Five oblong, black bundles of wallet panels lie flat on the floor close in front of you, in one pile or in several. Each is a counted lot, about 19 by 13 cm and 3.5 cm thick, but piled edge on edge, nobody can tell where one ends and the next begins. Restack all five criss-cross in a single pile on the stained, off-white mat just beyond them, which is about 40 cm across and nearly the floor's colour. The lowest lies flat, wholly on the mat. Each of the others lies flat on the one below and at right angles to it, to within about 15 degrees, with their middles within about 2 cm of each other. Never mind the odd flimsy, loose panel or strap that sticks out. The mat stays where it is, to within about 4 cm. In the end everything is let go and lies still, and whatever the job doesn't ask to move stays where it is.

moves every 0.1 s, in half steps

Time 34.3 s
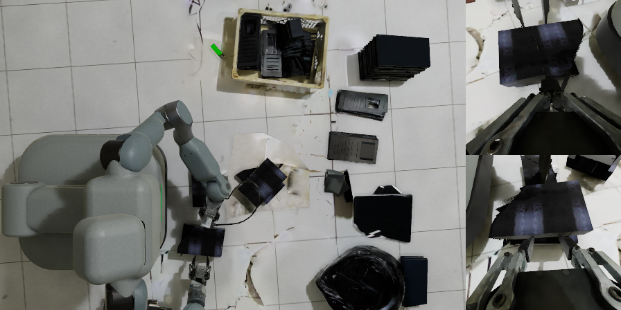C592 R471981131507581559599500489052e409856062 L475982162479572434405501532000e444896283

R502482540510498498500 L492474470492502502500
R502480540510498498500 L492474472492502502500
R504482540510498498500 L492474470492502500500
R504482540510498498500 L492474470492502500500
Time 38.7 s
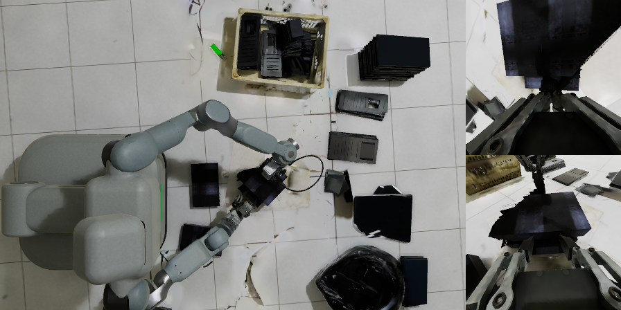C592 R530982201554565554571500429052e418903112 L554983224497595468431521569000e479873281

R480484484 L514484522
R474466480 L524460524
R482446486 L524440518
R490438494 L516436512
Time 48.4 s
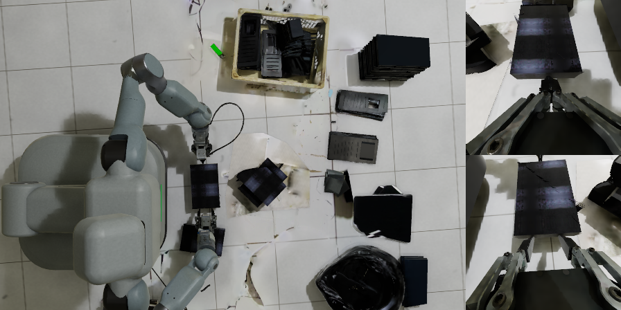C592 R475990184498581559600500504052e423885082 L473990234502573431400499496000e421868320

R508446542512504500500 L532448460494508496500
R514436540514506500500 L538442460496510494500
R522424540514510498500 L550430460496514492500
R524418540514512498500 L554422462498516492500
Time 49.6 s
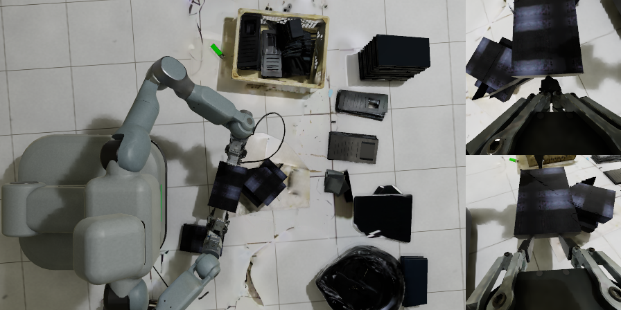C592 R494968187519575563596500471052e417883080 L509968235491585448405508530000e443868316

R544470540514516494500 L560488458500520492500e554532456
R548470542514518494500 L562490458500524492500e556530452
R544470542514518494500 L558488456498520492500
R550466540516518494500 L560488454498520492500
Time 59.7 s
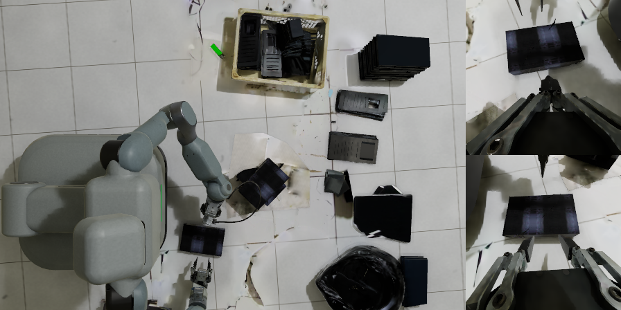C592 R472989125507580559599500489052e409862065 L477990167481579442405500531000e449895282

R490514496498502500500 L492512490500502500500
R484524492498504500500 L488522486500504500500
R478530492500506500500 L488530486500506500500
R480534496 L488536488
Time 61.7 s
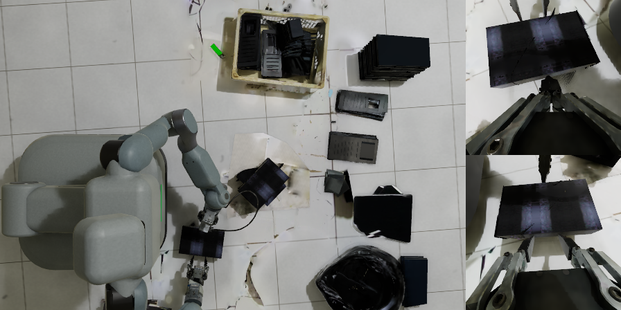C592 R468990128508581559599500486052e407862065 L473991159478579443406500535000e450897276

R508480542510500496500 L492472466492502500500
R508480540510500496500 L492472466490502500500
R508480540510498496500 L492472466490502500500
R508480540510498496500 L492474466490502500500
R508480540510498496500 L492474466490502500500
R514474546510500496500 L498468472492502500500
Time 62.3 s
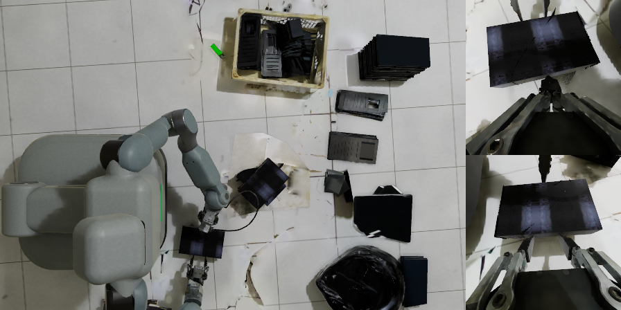C592 R468990128509581558599500485052e407862065 L474991159478579443406500535000e450897277

R520468552512502496500 L504462478492504500500
R528456562512504496500 L516452488492504498500
R536450568514506496500 L524446494492504496500
R544438578516508496500 L532438504492504496500
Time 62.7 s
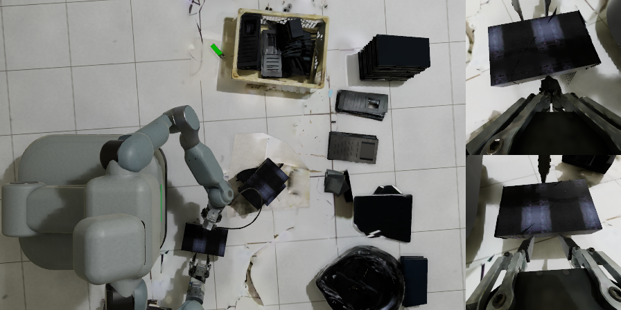C592 R471987132511580559598500482052e407861065 L478987163479580443407501536000e452895279

R548432582516510494500 L538434510494506496500
R557422590516512494500 L548426518494506496500
R561416594516514494500 L552420522494506496500
R567410598516514492500 L556418528494508494500
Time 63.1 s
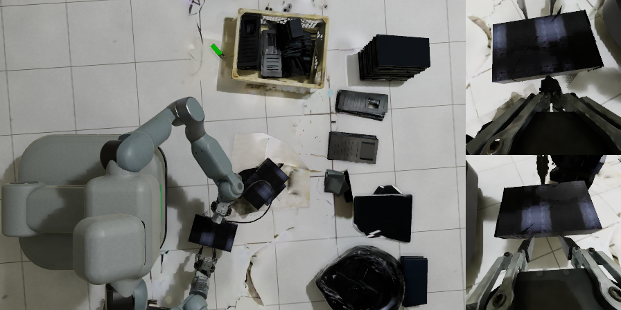C592 R481976143517577561596501472052e406861065 L491976174481581445408504538000e457888287

R567408600516514492500 L556420528494508494500
R567408600518514492500 L556422530496508494500
R569406598518514490500 L556424530496508494500
R565420592516514490500 L550436524494508494500
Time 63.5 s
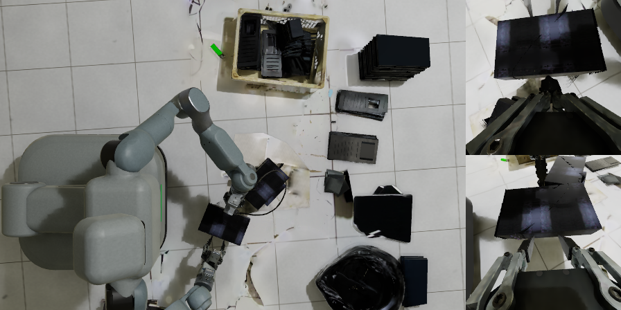C592 R492965156526574563592501461052e406864067 L505964185483583447409508541000e462881293

R560432586516512490500 L542450520494508496500
R554440580514510492500 L532460514496506498500
R558448580514510490500 L534472516496506498500
R560454584516510490500 L536482518496508496500
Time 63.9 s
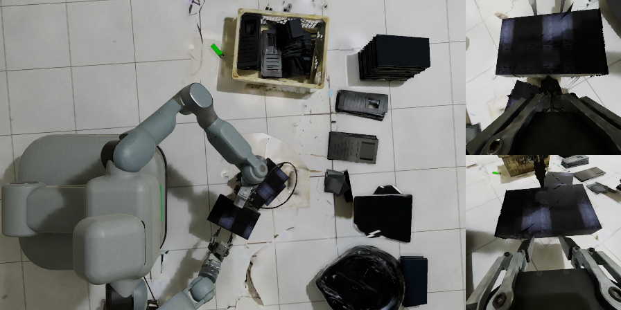C592 R500960166533571563588500453052e407872072 L516960194486585449411511543000e465876296

R558460582516510490500 L532488518496508498500e508496498
R560462580514512490500 L532488516496508498500e508498494
R560464580514512490500 L536490514494506498500
R560464578514510490500 L534492512494506498500
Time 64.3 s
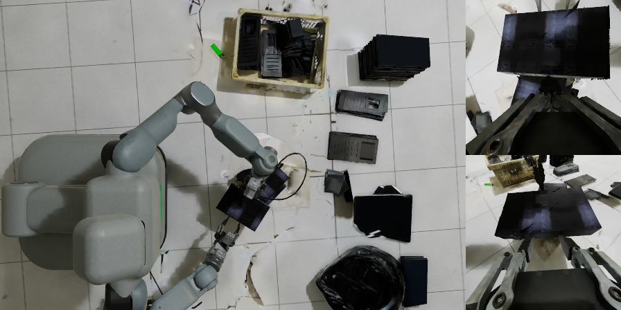C592 R509960177540567562584500445052e408882080 L528959203489586450412514545000e467874296

R562464576512510490500 L532494514496508498500
R562464580512512490500e512554562 L534494516496508498500
R560462576514512488500e512550562 L534494512496508498500
R560462574514512488500 L534496510496508498500
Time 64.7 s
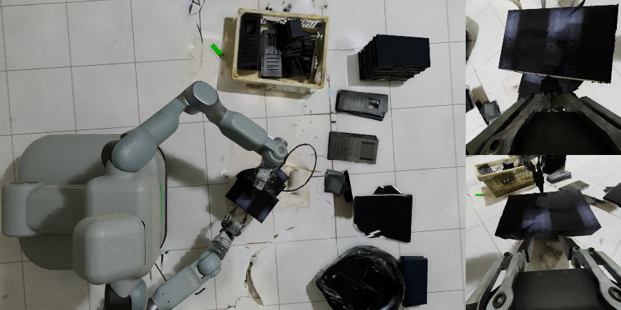C592 R517960186547564561579500439052e409890089 L537959212491587451413517546000e469872296

R564464572512512490500 L534496510496508498500
R556464566512510490500 L524498506496506500500
R554468562510508490500 L522504504496506498500
R556476564510510490500 L524512504496508498500
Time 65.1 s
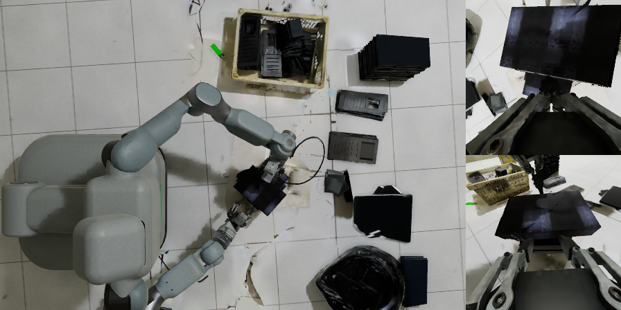C592 R525961197554561558574500432052e412897100 L548960220494588452415520548000e473870294

R550484556510508490500 L518522498496506500500e522496478
R540492544510506490500 L506530488496506502500e518500476
R530494530508502492500 L490530478496506502500
R524490526506500492500 L484526474496506502500
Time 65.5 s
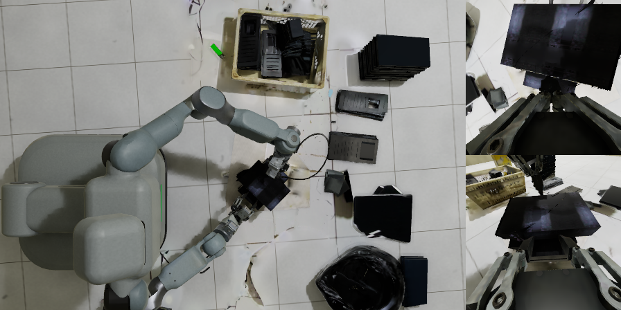C592 R529965201557559557571500430052e414901106 L553965224495588453415521548000e476869292

R522482520506500492500 L482518470496506504500
R516480520506500494500 L480514474496506504500
R512482516504500496500 L486508484498504502500
R508486510502500498500 L492506492500502500500
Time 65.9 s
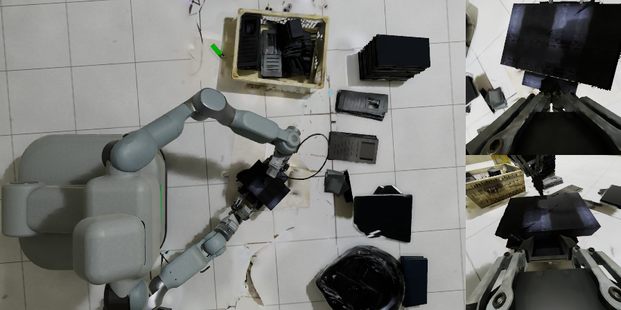C592 R530967201557559557571500430052e414901107 L553967224495588453415521549000e477870290

R500492500 L502504504
R490496490500500500500 L512502516502500500500
R482478482 L518480522
R480460476 L522458524
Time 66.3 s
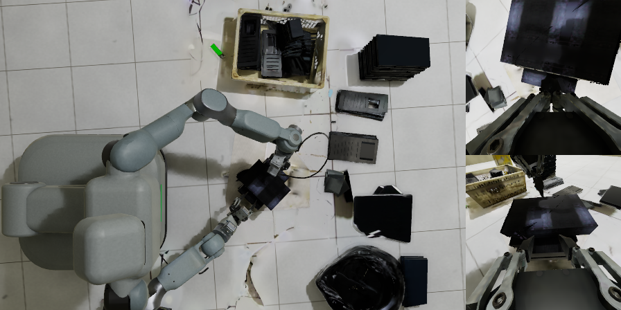C592 R527964200557559558571500430052e413900105 L554966227494588454415520549000e477869290

R488444482 L522442518
R494438488 L516436510
R496444494 L510444506
R498456492 L510454504
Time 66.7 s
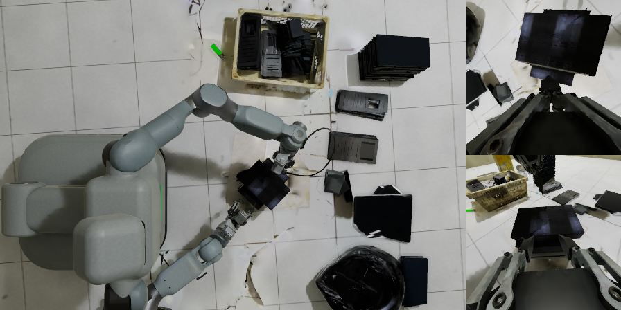C592 R526955198557559558571500430052e410898101 L557956229494589454415520549000e478865293

R498476494 L506474502
R500490494 L504488502
L502496502
R500500496 L502498504
R500500496
R500500496
hold
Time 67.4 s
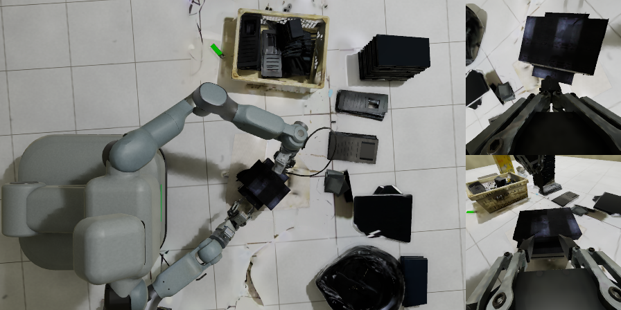C592 R525952198557559558571500430052e410897100 L557953229495589454416521549000e478864294

hold
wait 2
R494494496 L500492502500500500540
R486486494 L498484506500500500540
R474472490 L496470510498500500540
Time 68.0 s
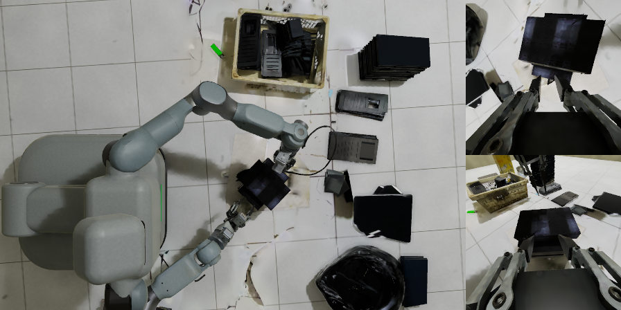C592 R524951197557559557571500430052e409897099 L557952230495589454415520549027e478864295

R464462486 L494462512498500500524
R454452482 L494452516500500498511
R448446482 L492446516e494464534
R452448484 L494448514e496460532
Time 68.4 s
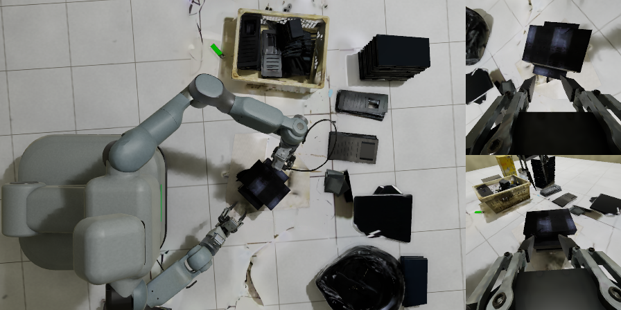C592 R515941192557559557571500430052e401891093 L556941234495588453415521548050e475859301

R458452486e474462458 L494458516
R468464488e486468462 L492470510
R474474494 L492478508
R484486500 L496488502
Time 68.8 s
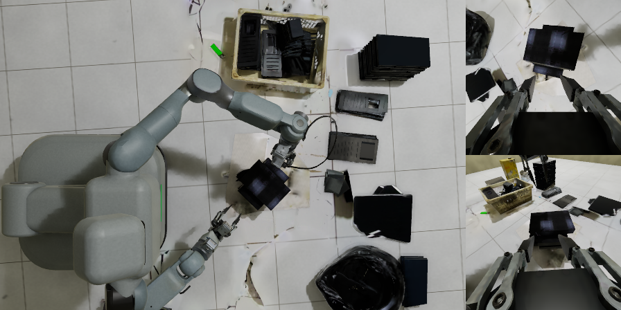C592 R509935190557559557571500430052e397886087 L554936236495588453415521549050e474855305

R496494498 L500494498e504486504
Le506488502
hold
hold
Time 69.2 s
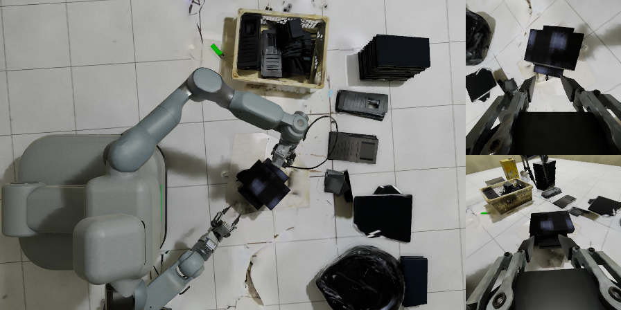C592 R509934190557559557571500430052e397885087 L555935236495588453415521549050e475854305

hold
hold
hold
hold
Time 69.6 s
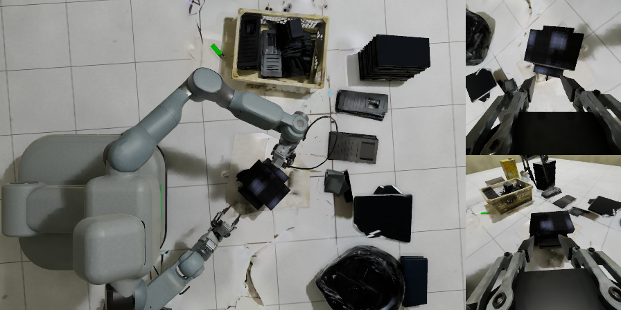C592 R509934190557559557571500430052e397885087 L555935236495588453415521549050e475854305

hold
hold
hold
hold
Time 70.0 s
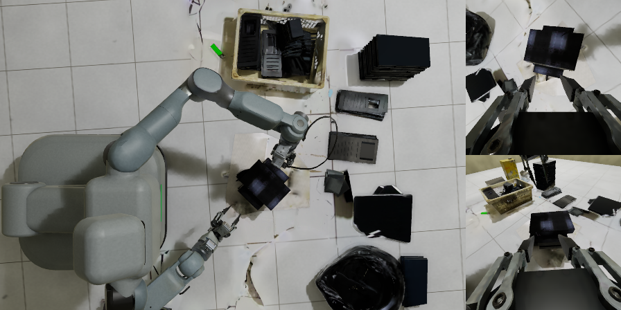C592 R509934190557559557571500430052e397885087 L554935236495588453415521549050e475854305

hold
hold
hold
hold
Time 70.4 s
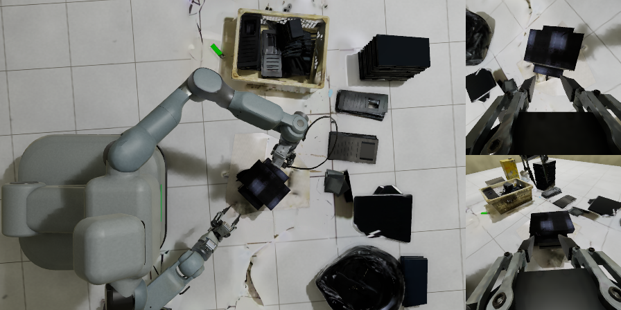C592 R509934190557559557571500430052e397885087 L554935236495588453415521549050e475854305

done
